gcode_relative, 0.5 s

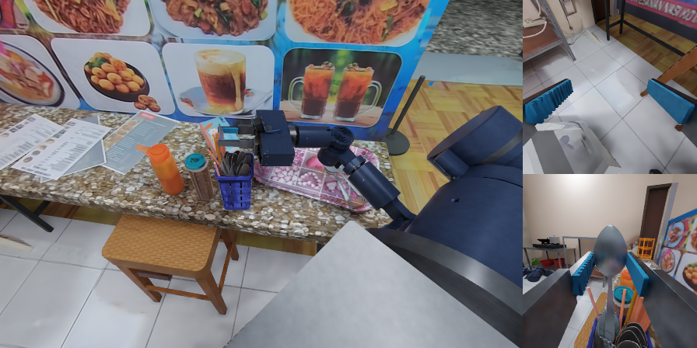R 533 -292 284, 58 81 12, 81 -58 2, 38. L 580 421 -158, 75 1 -66, -1 -100 -3, 91. Base. Head -42 50. Camera 133 -55 682, 48 -43 -76, -67 -74 -1

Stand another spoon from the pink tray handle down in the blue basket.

T1 G91 G1 X0.3 Y-0.1 Z-18.9 A0.0 B0.0 C0.0 S0.0
